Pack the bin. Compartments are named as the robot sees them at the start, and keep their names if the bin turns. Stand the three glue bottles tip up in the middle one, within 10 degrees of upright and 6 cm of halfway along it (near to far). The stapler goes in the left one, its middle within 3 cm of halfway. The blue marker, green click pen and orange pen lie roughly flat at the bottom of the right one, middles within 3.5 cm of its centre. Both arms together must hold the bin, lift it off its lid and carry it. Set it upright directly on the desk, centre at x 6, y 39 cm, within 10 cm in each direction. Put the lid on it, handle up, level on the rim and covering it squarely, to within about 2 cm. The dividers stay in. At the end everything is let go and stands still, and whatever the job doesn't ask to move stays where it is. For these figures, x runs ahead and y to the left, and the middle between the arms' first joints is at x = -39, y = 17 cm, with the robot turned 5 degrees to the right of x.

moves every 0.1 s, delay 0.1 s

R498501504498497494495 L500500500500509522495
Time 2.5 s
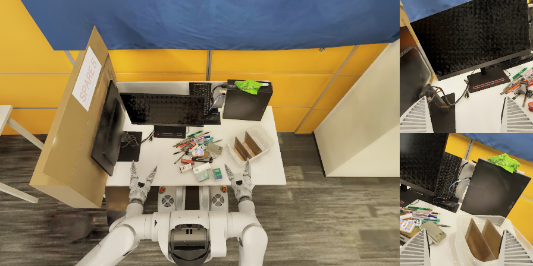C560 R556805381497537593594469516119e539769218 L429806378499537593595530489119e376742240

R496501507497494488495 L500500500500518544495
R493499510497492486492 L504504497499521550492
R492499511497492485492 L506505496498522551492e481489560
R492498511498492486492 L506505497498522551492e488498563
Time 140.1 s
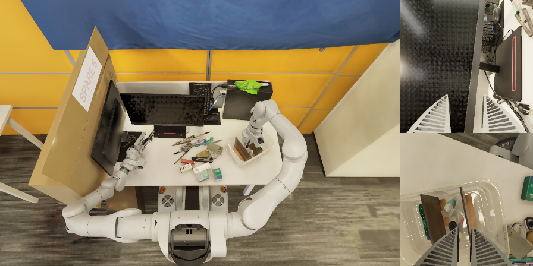C560 R576824417498600504406500466020e600717348 L420830435537507592514598487054e370755307

R470499498501504500500e492482504
R465494502502504499500
R479496502
R481499500501503499500
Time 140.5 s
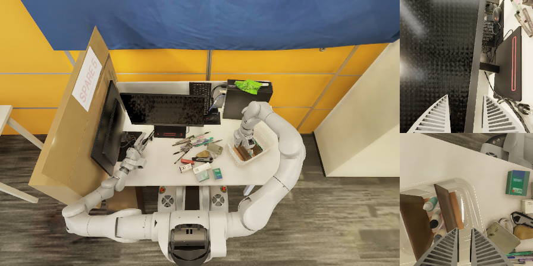C560 R564824415498600505404499471020e598712349 L420830435537507592514598487054e370755307

R472500497501505499500
R466499497501505499500
R481499499501503499500
R481499499501503499500
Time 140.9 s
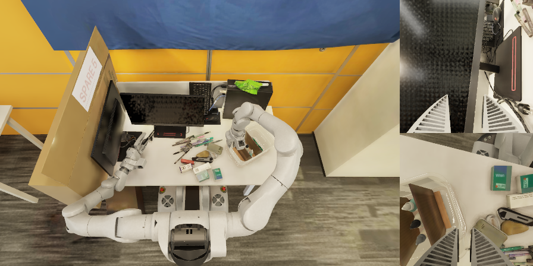C560 R553824413499600505403500477020e594709351 L420830435537507592514598487054e370755307

R473500496500505500500
R467499496501505500500
R482500499501503499500
R481500499501503499500
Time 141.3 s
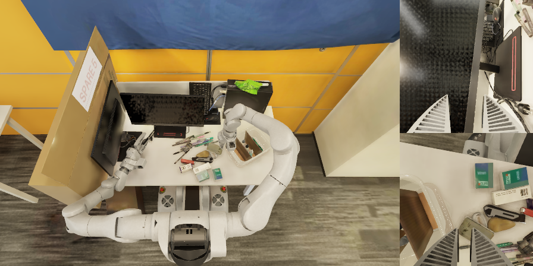C560 R541823411498600505402499482020e591707353 L420830435537507592514598487054e370755307

R473500497501505499500
R467500495501506499500
R479499498501503499500
R478498499501503499500e491503506
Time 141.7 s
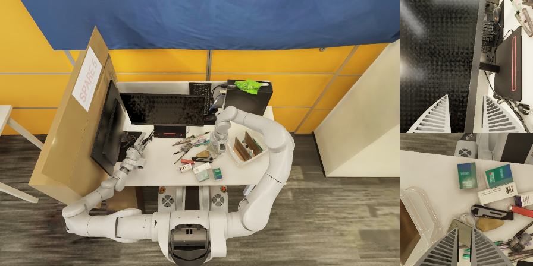C560 R531824409499600505401500489020e586705356 L420830435537507592514598487054e370755307

R470498498501505500500e488504508
R466503494500505500500
R479503496
R478504496500503500500
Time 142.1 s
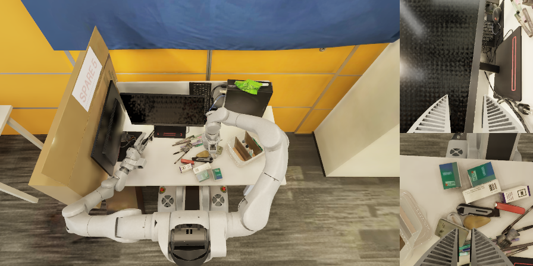C560 R519823408500600506400500495020e581706358 L420830435537507592514598487054e370755307

R470504495500505500500
R465504494500505500500
R479504496500503499500
R480508497500504499500e487510507
